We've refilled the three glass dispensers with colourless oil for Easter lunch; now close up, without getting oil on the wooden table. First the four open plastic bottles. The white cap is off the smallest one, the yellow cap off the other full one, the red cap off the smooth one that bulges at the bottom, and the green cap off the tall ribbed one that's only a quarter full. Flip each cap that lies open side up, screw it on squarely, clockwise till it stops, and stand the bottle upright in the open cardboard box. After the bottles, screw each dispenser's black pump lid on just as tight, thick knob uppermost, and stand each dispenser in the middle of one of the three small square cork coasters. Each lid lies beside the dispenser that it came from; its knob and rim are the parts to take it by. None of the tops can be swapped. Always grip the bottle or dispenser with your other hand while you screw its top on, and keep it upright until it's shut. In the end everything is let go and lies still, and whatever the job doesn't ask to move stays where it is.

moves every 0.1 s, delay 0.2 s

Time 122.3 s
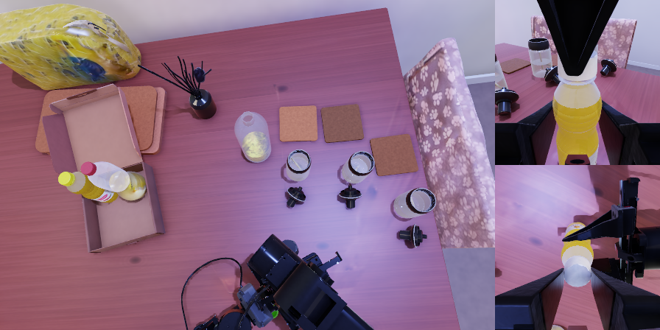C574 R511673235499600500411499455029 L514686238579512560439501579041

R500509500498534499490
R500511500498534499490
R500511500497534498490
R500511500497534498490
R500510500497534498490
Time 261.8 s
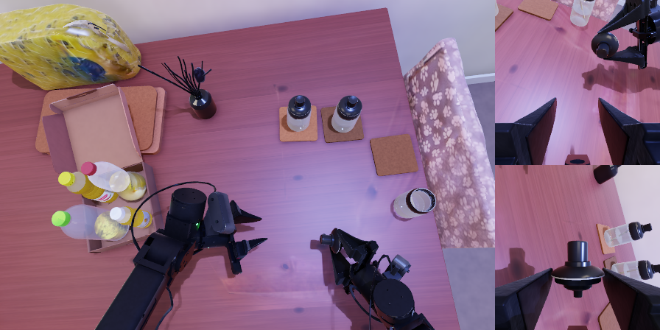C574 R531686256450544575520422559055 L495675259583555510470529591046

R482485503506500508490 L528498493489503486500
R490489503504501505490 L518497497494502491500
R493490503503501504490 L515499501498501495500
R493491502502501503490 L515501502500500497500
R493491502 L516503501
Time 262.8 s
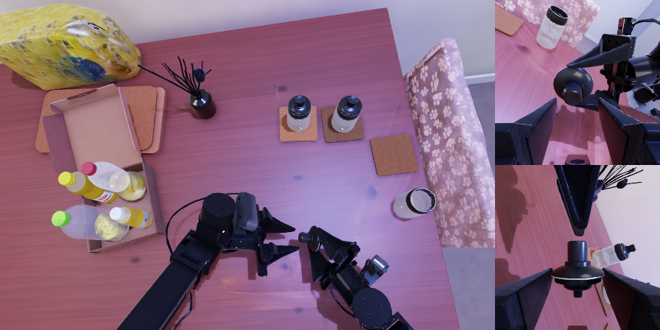C574 R520681256445531578529420552055 L512677254594535498483551584046

R496495501 L507502505
R497495501 L508501505
R498495501 L506500505
R498495501 L503499505
R498495501 L501499505
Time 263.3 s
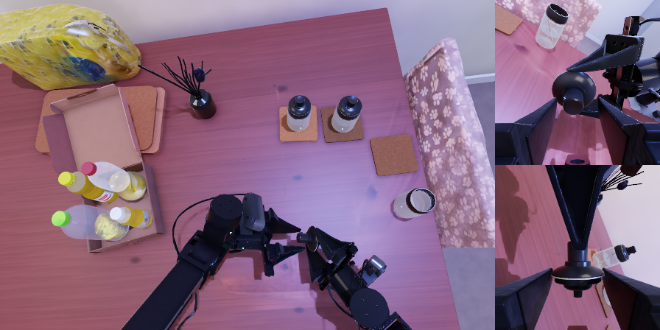C574 R519681256445531578529420552055 L515678254594535497483551584046

R498495501 L501499505
R499497501 L501499505
R500498501 L501499505
R499498500 L501499504
R499498500 L501500502
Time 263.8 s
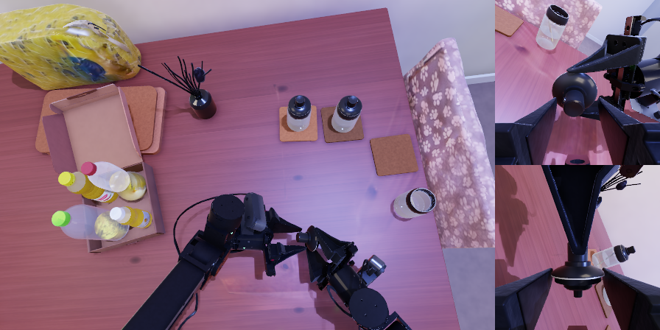C574 R519680256445530578530420552055 L515678255594535498482551584046

hold
hold
hold
hold
L500500500500500499460
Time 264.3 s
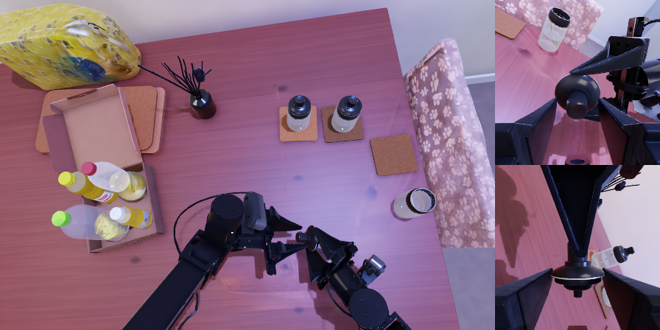C574 R518680256445530578530420552055 L515678256594535499482549585046

L500500500500500499460
L500500500499500500469
L500500499499501500480
L499500499499500500480
L499500499499500500480
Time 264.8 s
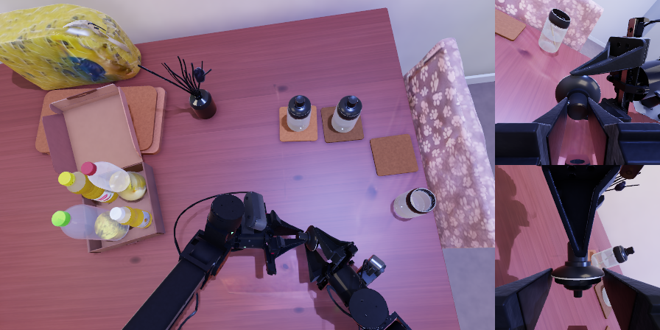C574 R518680256445530578531420552055 L515678256594535500482549585022

hold
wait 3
R500500500500500500534
R500500500500500500534
R500500500500500500528
R500502500499500499509 L501498501
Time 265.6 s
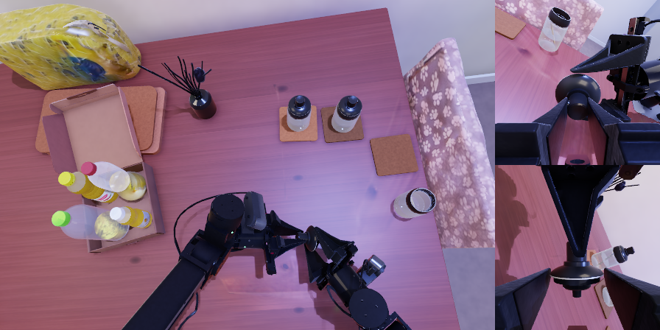C574 R518679256445529578531420552069 L515678256594535499482550584022

R503501497 L501498501
R506501494 L501498501
R512501489 L499498501
R516502486 L497498500
R518503487500500495500 L494497501
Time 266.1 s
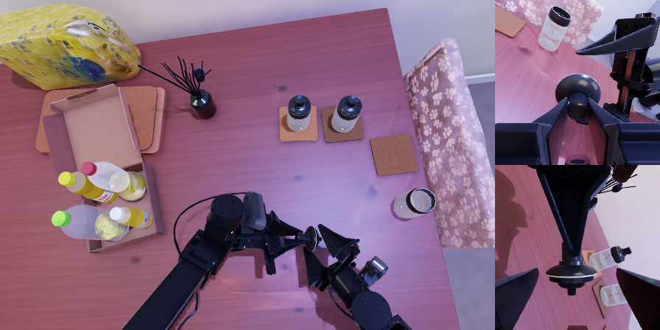C574 R520678255445529578531420551087 L515678256594535499482550584022

R518505490500499491500 L491497500
R519509496501500485500 L489497500499498502490
R519511500501500480500 L490497500497496504490
R520512502502500478500 L491499500494492507490
R520510504503500477500 L491501502492488510490
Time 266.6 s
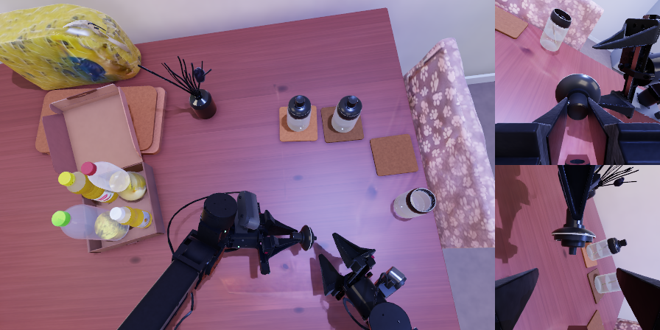C574 R528678252448533579522416549087 L512676256593536500481551584022

R520510504503500477500 L492501502490485512490
R521509504503501477500 L492502502489484513490
R521508504503501477500 L492501502489484513490
R521508505503501477500 L492500502490484513490
R521508505503500477500 L492501502490484513490
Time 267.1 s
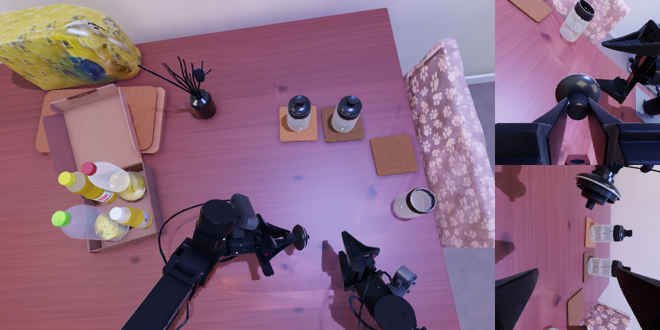C574 R537682253463545581490411545087 L508676256585552512456556570022

R522508504503501477500 L491501502489484512490
R521508504503501477500 L490501502489484512490
R521507505503501477500 L490500501490484513490
R522507505503500477500 L490500501490484513490
R522508505503500477500 L490500501490484513490
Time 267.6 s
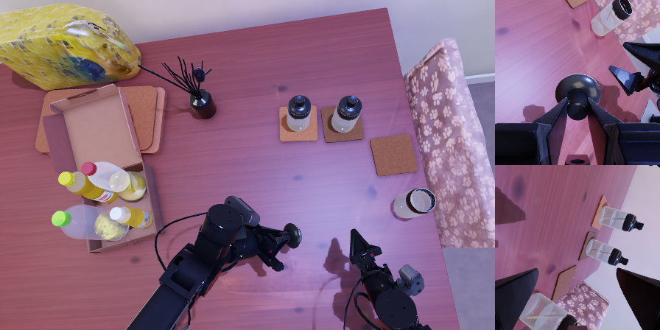C574 R545685256479550584460417539087 L504675256570569520432555548022

R522508504503501477500 L489501501489484513490
R521509504503501477500 L489503500489484513490
R522508504503501477500 L488504500489484514490
R522507504503501477500 L489503500489484514490
R522507504503501477500 L488503500489484514490
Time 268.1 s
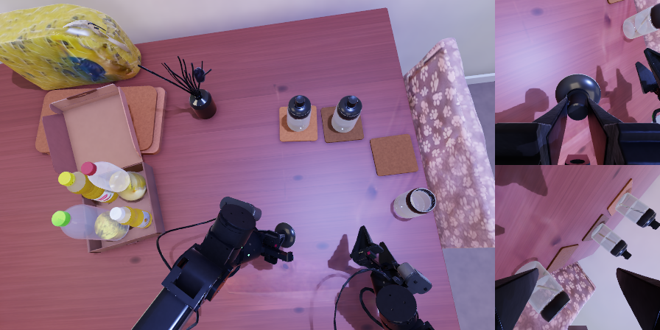C574 R553687258494550587437431535087 L501674256553582522416548525022

R521507504503501477500 L487503499489484514490
R521506505504501477500 L487502499490484514490
R522505505504501477500 L487502499490483514490
R522505504504501478500 L487502498490483514490
R521505504504501478500 L486503498489484515490
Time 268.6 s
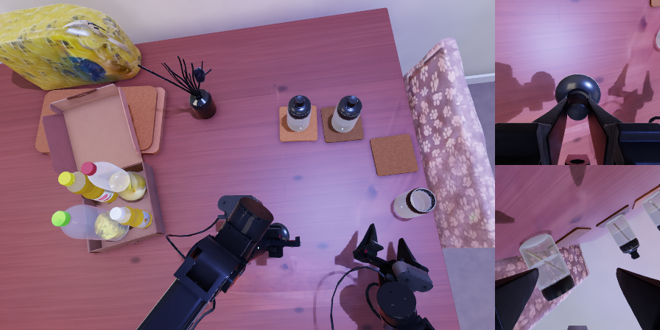C574 R563690260512543590415457532087 L497673256532593517406533496022

R519504504503500479500 L486502498490485515490
R517502504503500481500 L486503497491486513490
R514502503503500485500 L488502497493489511490
R511503502502501488500 L489502498494491510490
R509502501502501490500 L490502498495492509490
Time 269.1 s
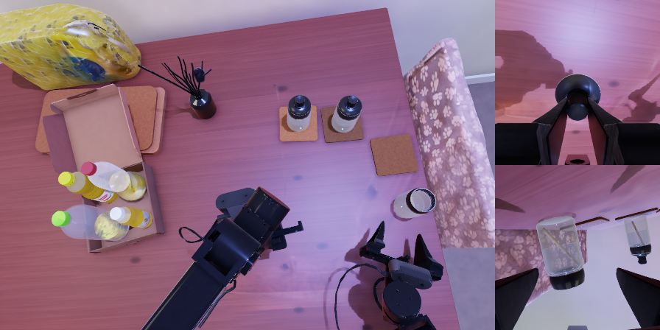C574 R571693262523533592406483530087 L494672255514599508405515473022

R509502501501501490500 L490503498495493509490
R510502500501501491500 L491502498495493509490
R507502500501501494500 L492502498497495507490
R506502500501500494500 L491502498497496507490
R506503500501500494500 L492502499497496507490
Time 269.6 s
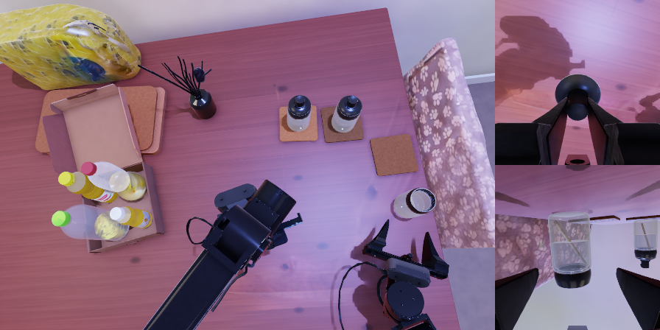C574 R574693263528527592405495530087 L493672255506600502407506463022

R505503499500500496500 L492503499498497506490
R502502499 L492503499499498505490
R501502498 L493502500500499505490
R501502498 L494502500500499505490
R501503498 L494502500500499504490
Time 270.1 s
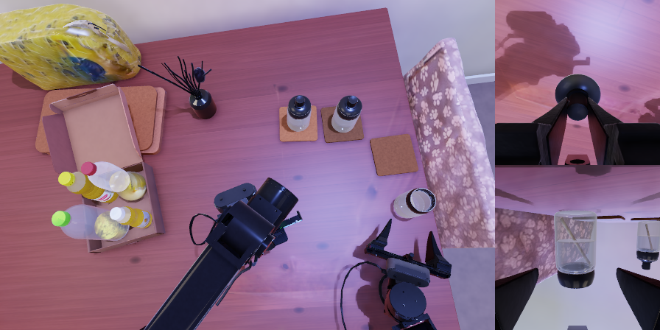C574 R575693263529524593405499530087 L492672255504600500408503460022

R501503498 L496502499
R500502499 L497501500
hold
hold
hold
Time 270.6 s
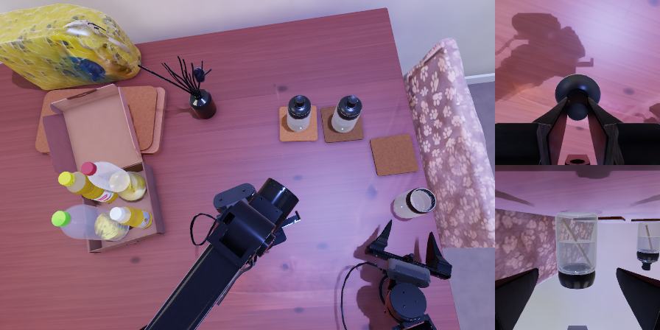C574 R576694263529525592405500530087 L491673255500600500409500459022

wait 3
R502501505
R504503510
R507504521
R508504527
R506502523
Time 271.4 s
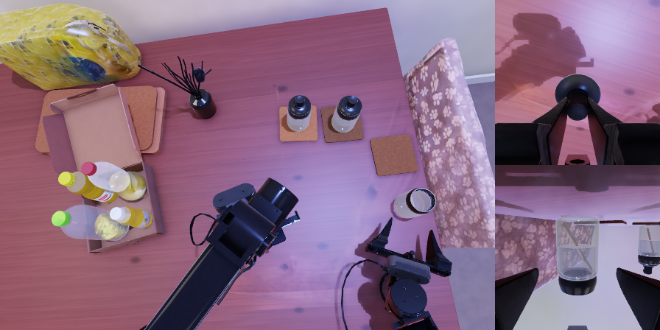C574 R577696265529526592405500531087 L491672255500600500409500459022

R505501519
R505501516
R505502515
R503501512
R503501510
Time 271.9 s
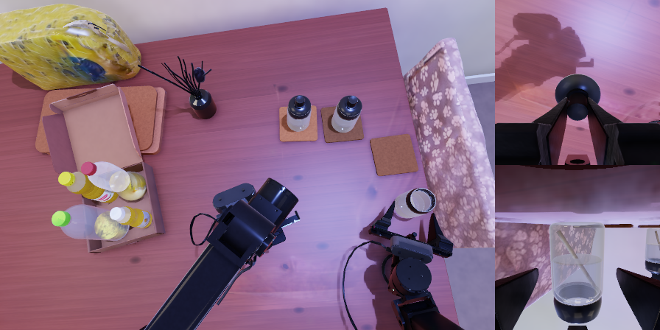C574 R580698275529526592405499530087 L491672255500600500409500459022

R503500509
R503500509
R502500508
R502501508
R502501506
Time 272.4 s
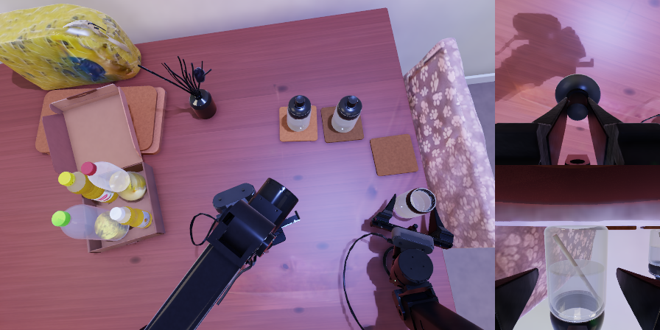C574 R581699279529525592405499530087 L491672255500600500409500459022

R502500503
hold
hold
hold
R500499501501500499460
R500499501501500499460
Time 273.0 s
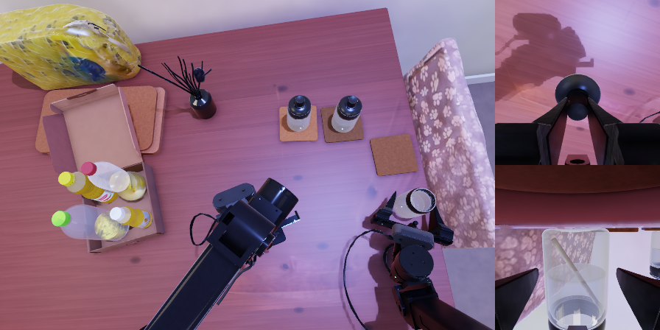C574 R581699281529525592405499530087 L491672255500600500409500459022

R500499500500500500460
R500499500500500500460
R500500500500500500460
R500499500500500500460
hold
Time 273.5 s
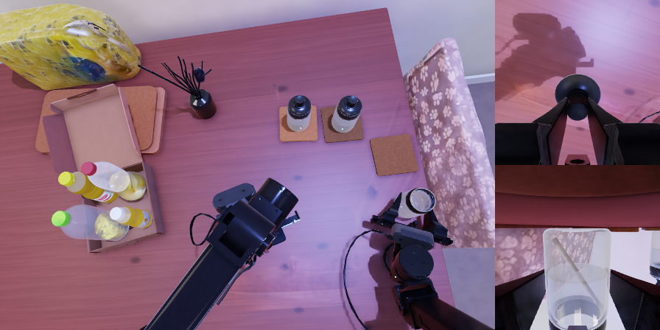C574 R581699281529525592405500530062 L491672255500600500409500459022

hold
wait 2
R500498500
R500496500
R500491500
R499487501
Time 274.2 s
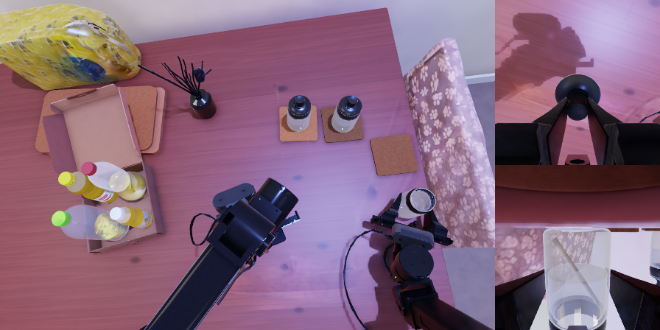C574 R581699281529526592405500530062 L491672255500600500409500459022

R491483497502496500490
R483481493503492500490
R473483488502487500490
R467487485502484500490
R472490488502486500490
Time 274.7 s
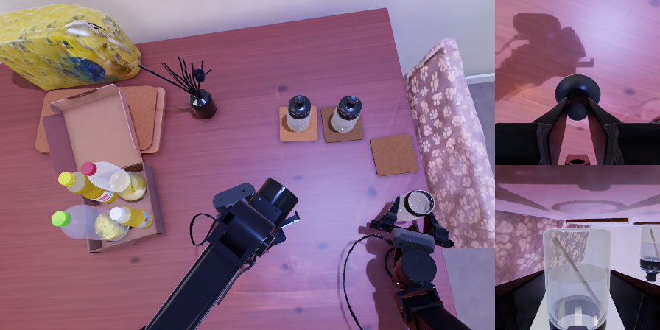C574 R578694278523526594403500524062 L491672255500600500409500459022

R471492488502486501490
R468492486503485501490
R470493488503486501490
R470492488503486501490
R468490486504486501490
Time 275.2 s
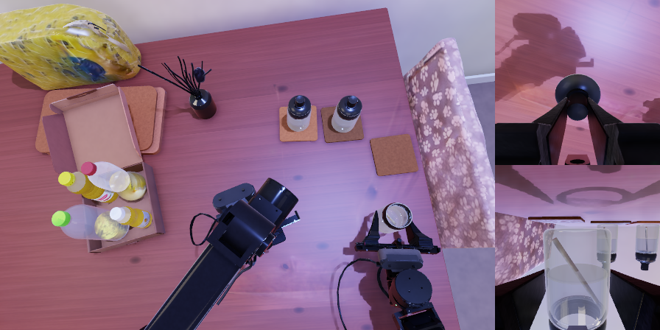C574 R562694270497528596400500497062 L491672255500600500409500459022

R468492486503486501490
R468492485503486501490
R467492484503486501490
R467493484503486501490
R467493483503486501490
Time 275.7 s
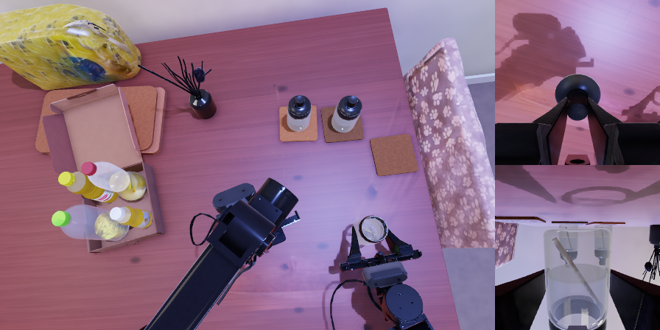C574 R548693262476528593403500475062 L491672255500600500409500459022

R467492482503486502490
R467491482503486502490
R466492482503486502490
R466493481503486502490
R467493481503486502490
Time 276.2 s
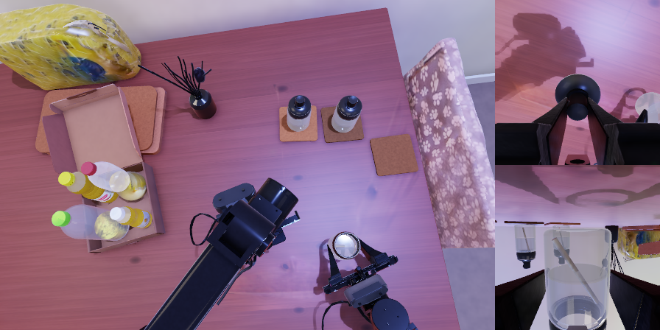C574 R534693253457528586410500456062 L491672255500600500409500459022

R466495481503486502490
R465496481503486502490
R466496482503486502490
R466497484503486503490
R465500484503485503490
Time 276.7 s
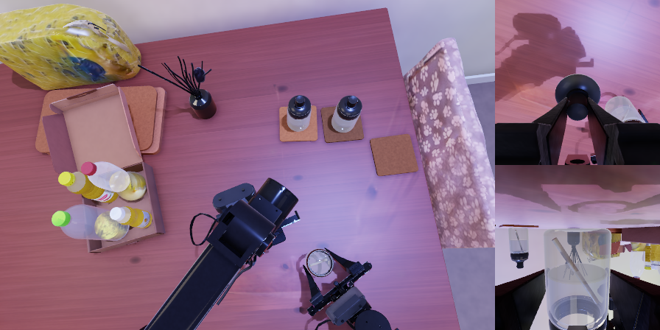C574 R519695243439529574423500437062 L491672255500600500409500459022

R475498489503490504490
R485496494503494504490 L502501497500502500490
R491497499503497504490 L504501494500503500490
R493499500503498503490 L509502490500507500490
R495498500503498503490 L513501488501510500490
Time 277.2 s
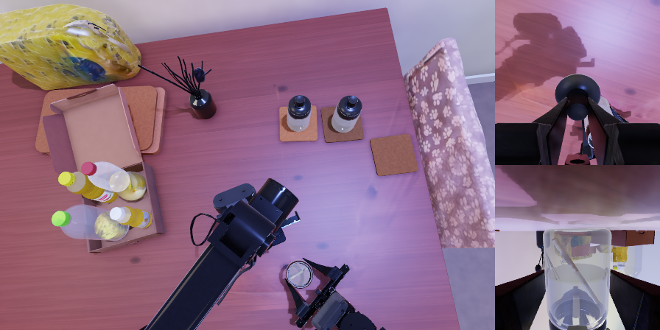C574 R509698237428529563434499425062 L491673254499600499408499460022

R497498501502499503490 L520500483501511500490
R497499500 L524498480500511499490
R498498500 L525496478500508499490
L522496479500506499490
L514498485
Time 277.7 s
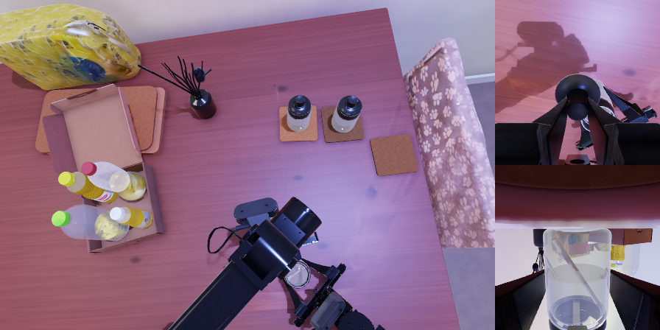C574 R508699237426526563435499424062 L499673247499600500404499474022

L511499487499502500490
L509499488499502500490
L508500490
L507501491499502500490
L506501493499502500490
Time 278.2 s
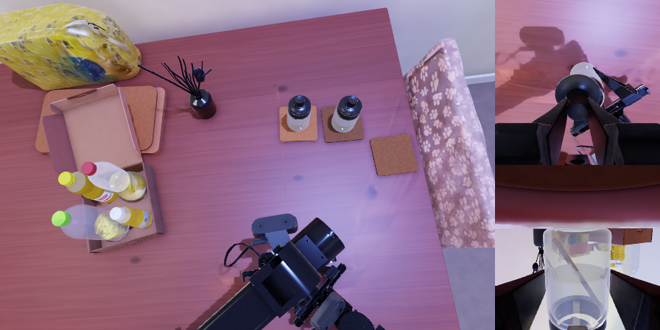C574 R508699237426526563435499424062 L506672240499600500402499480022

L507501492
L504501494
L504501494500502500490
L504501494
L505500494500502499490
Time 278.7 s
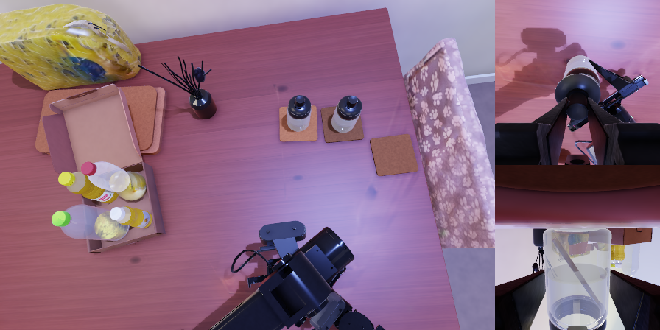C574 R508699237426526563435499424062 L508672238499600500402499482022

L504500496
L503499497500501499490
L503498497
L502498498
L501498499
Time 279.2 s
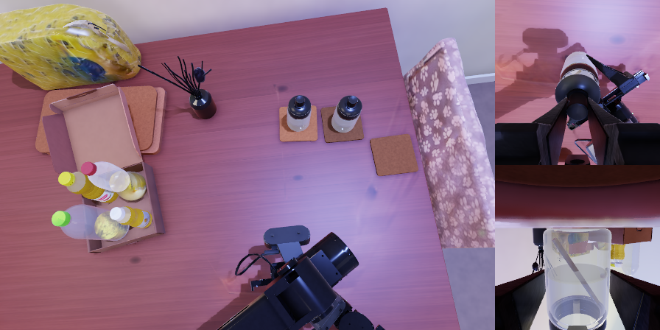C574 R508699237426525563435499424062 L509673236499600499401499485022

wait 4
L500501499
L500505499499500500490
L501510500
L501512500
L501512501
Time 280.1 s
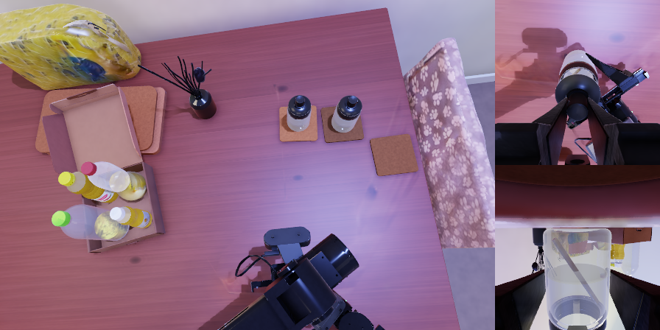C574 R508699237426525562435499424062 L509674235499600499401499485022

L501510501
L501511501
L501508500
L501506500
L501504500
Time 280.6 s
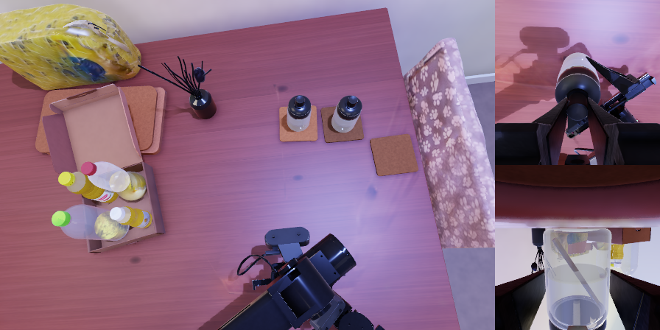C574 R507699237426525562436499423062 L509679235499600499401499485022

L501505500
L501506500500512500490
L501506500500524500490
L501507500500532500490
L501507500499534500490
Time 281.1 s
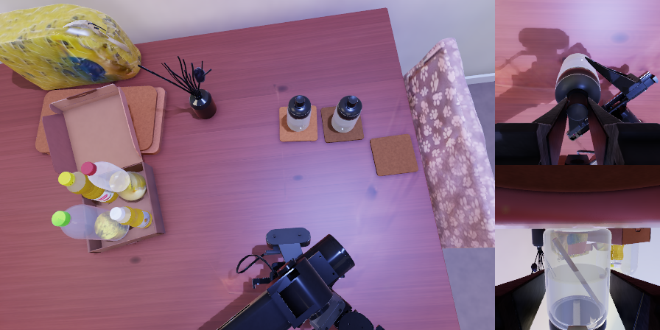C574 R508699237426526562436499423062 L509680235500600499400500492022

L501508500499535501490
L500508500499535501490
L500509499499535501490
L500508499500535501490
L500509499500535502490
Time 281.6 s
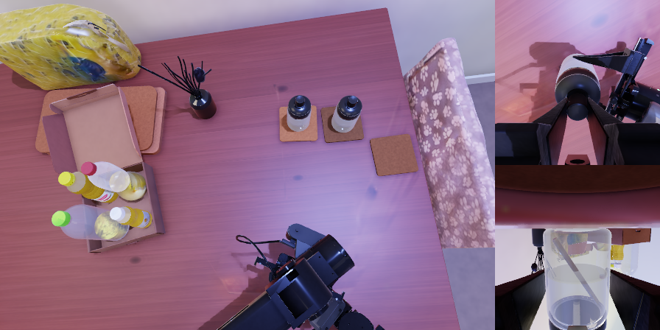C574 R508699237426526562436499423062 L510680236501600500409501542022

L499509499499535502490
L499508499499535502490
L499509499499535502490
L499509499499535502490
L498509500499535503490
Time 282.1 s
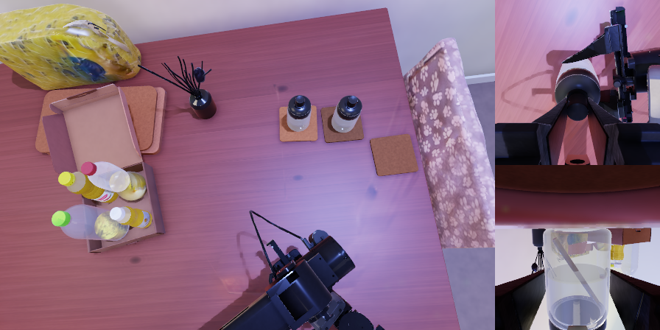C574 R508699237426526562436499424062 L511680236502600501442500582022

L498509500499534503490
L498508500499534503490
L498509500499534503490
L498509500499535503490
L498508500499535503490
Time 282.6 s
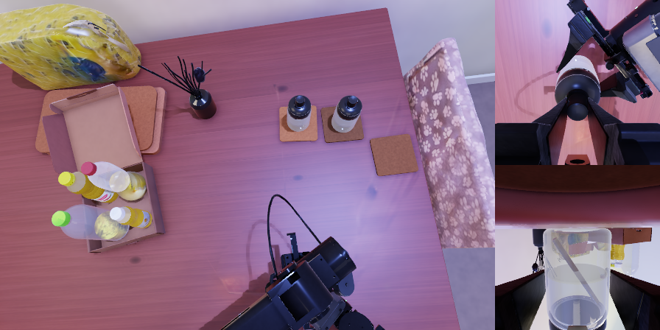C574 R508699237426525562435499424062 L512680236502600501495500600022

R498500498 L500500500500500500490
R498500497 L500500500500500500490
R498500498
L501502501500504500490
L501502502
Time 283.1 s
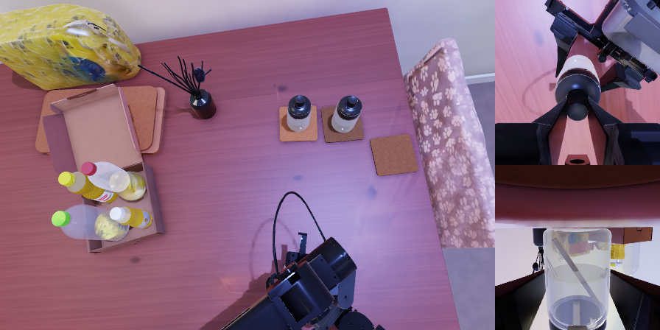C574 R508699237426525563435499424062 L512680236502600501513499599022

L500502502
L500502502
L501503502
L501503501500508500490
L501502501501516500490
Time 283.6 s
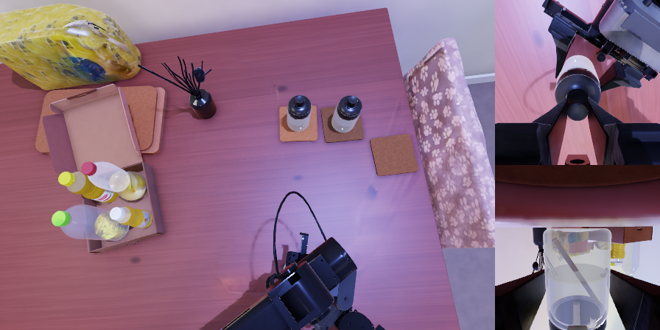C574 R508699237426525563435499424062 L512680236502600501514499599022

L500500500500500500490
R498500497 L500500500500500500490
R498500498
L502500501
L502500501
